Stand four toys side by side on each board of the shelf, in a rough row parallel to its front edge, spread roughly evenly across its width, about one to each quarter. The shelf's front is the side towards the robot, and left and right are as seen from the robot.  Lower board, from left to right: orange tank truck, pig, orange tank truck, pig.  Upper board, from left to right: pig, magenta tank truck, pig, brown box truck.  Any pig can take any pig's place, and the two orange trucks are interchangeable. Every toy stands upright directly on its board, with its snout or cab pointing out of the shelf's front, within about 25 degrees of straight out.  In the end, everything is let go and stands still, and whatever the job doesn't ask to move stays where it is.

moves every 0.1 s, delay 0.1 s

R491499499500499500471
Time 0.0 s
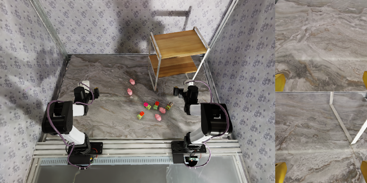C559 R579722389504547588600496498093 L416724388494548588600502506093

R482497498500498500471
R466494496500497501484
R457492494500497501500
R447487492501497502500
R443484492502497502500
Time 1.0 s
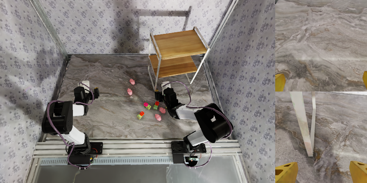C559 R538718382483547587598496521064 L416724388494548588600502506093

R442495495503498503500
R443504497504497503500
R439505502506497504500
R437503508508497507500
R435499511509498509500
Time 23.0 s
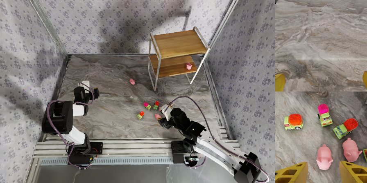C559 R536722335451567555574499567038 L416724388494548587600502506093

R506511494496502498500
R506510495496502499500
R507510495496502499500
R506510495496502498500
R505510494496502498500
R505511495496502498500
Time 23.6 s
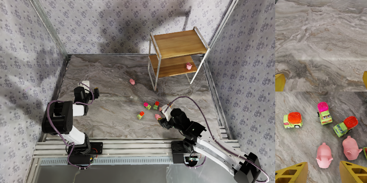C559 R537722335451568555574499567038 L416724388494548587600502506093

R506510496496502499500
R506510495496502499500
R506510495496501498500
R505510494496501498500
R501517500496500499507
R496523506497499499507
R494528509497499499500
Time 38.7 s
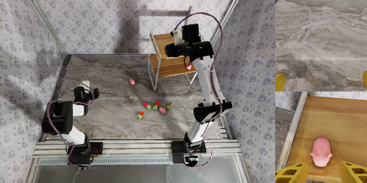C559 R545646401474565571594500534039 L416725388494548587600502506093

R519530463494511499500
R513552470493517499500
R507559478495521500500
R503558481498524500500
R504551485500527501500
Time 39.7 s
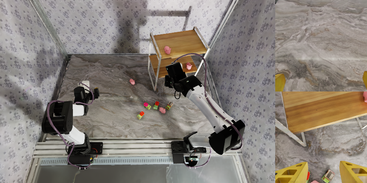C559 R549683374507575565599500490039 L416725388494548587600502506093

R509553481500532501500
R509558479499532501500
R509563478498532500500
R509566476497531499500
R509566474498529499500
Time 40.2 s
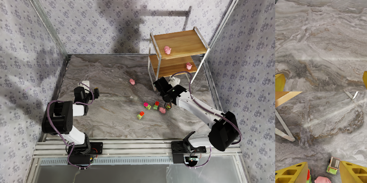C559 R549704366526577558590502457039 L416725388494548587600502506093

R510557476499525499500
R510549478499521498500
R510535484500516498500
R510527487500511496500
R512518490499507495500
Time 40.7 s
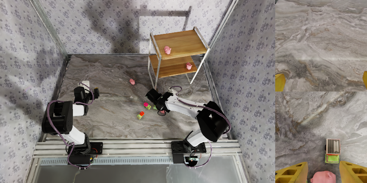C559 R548722359535580549577506436039 L416725388494548587600502506093

R513512491498504493500
R513509492497503492500
R514509492496502491500
R514509491496501491500
R514509491496501491500
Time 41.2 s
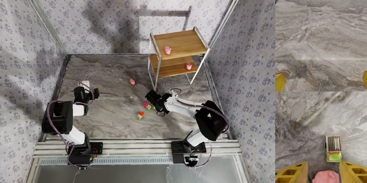C559 R548723359535579550574509433039 L416725388494548587600502506093

R514508491496500491500
R514508491495500490500
R514508491495500490500
R514508491495500490500
R514508491495500490500
R514508491495500490500
R514508491495500490500
R514507491495500491500
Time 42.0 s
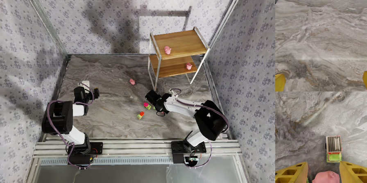C559 R548724359536579550573509433039 L416725388494548587600502506093

R512505492496500493500
R509503493497500495500
R506502495497500496500
R506502495497500497500
R505502495498500497500
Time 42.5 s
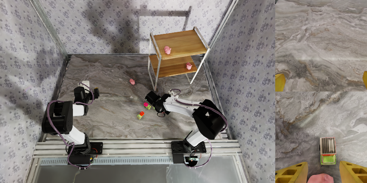C559 R550725358540578548574504432039 L416725388494548587600502506093

R505501496498500497500
R505501496498500497500
R505502496498500498500
R505502496498500498500
R505502496498500498500
R504501496498500498500
R504501496498500498500
R508507499498500498507
R512514502498499498507
R512520505
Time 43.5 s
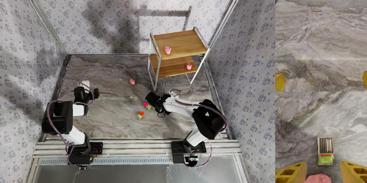C559 R551726357541578547574502433043 L416725388494548587600502506093

R508520508
R502517510
R499514510501497501500
R499511510501497501500
R499508508
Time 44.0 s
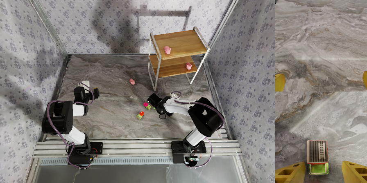C559 R554733357542578546574500433045 L416725388494548587600502506093

R499507507
R499508506
R499510506
R500510505
R500507505
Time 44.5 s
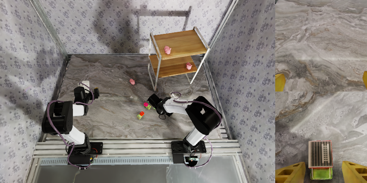C559 R554736359542578547575500433045 L416725388494548587600502506093

R500504505
R500502504
R500502504
R500502503
R500502503
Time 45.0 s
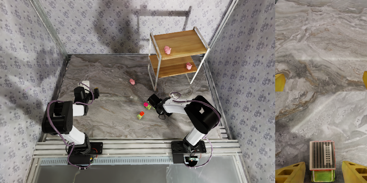C559 R554737359541578547575501433045 L416725388494548587600502506093

R500502503
R500501503
R500501503
R500501502
R500501502
R500501502
R500501502
R500501502
R500501502
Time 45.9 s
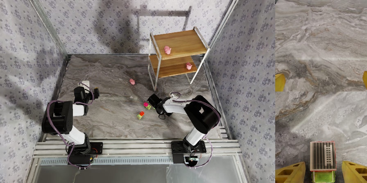C559 R554737359541578548575501434045 L416725388494548587600502506093

hold
hold
hold
hold
hold
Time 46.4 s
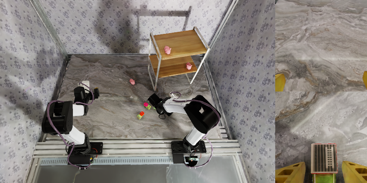C559 R554737360541578548575501434045 L416725388494548587600502506093

R500501500500500501477
R500501500500500501477
R500501499500500501487
R500501498499500501495
R499501498499500500495
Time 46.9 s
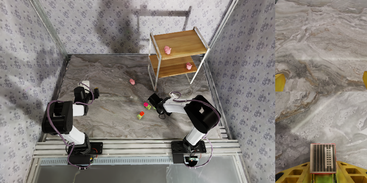C559 R554737360541578548575501434027 L416725388494548587600502506093

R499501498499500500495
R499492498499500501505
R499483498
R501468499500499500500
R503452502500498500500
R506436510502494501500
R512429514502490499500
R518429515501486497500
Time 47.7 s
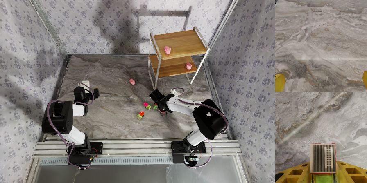C559 R556725362539577551576503436026 L416725388494548587600502506093

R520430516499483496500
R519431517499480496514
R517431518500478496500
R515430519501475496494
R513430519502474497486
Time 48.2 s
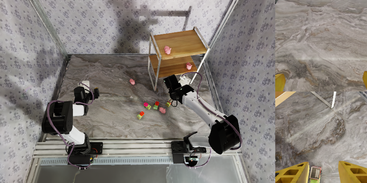C559 R566700371534574558585501448033 L416725388494548587600502506093

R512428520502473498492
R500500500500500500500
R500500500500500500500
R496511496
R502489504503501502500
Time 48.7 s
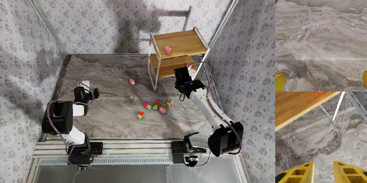C559 R571691374530575559591496459023 L416725388494548587600502506093

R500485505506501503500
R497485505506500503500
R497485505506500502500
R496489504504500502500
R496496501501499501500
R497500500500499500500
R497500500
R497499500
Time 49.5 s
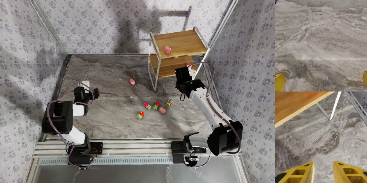C559 R572692374531576558591495458023 L416725388494548587600502506093

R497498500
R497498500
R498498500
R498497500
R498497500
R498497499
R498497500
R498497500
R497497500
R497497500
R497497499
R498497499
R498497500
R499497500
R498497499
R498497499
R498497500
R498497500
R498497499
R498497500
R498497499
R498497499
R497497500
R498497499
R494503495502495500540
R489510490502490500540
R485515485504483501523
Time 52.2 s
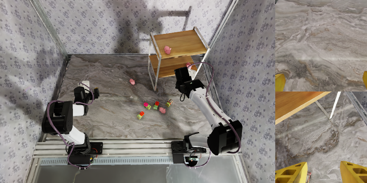C559 R572695373531577556591493459051 L416725388494548587600502506093

R478510487508478503500
R475505491510475504500
R472503495511473505500
R472503497511472505500
R472503497511471506500
